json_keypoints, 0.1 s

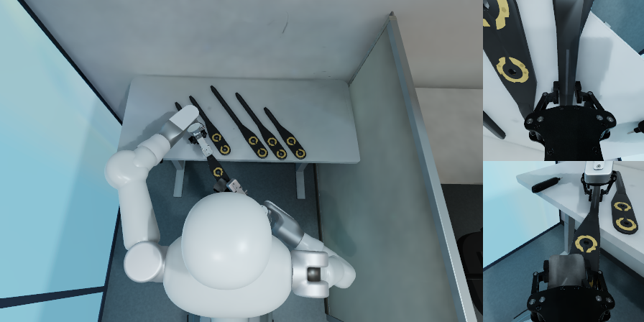R 346 66 22, 58 71 -40, 77 -63 0, 58. L 577 192 15, 13 -4 -99, -57 81 -11, 25. Camera -4 -19 1202, 38 0 -93, 5 -100 2
{"right": {"points": [276.9, -19.4, 70.0, 316.3, 90.7, 22.6, 376.7, 41.4, 22.4]}, "left": {"points": [561.5, 196.6, 134.3, 564.7, 210.0, 13.0, 590.3, 173.7, 17.9]}}

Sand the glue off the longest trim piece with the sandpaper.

{"right": {"points": [265.5, -40.3, 67.5, 311.3, 63.9, 18.8, 357.9, 25.8, 18.5]}, "left": {"points": [561.7, 196.8, 134.3, 568.6, 204.6, 13.7, 586.5, 179.3, 17.2]}}
